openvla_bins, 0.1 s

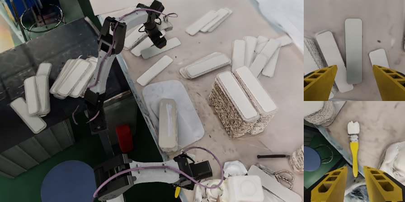R 119 314 1166, 7 30 95, 95 26 -15, 35. L 31 -322 1537, 29 36 89, 49 74 -46, 80. Camera 1225, 0 -52 -85

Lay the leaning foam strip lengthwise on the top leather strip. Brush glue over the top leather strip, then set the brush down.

127 129 132 128 128 128 92 135 125 133 128 124 130 214
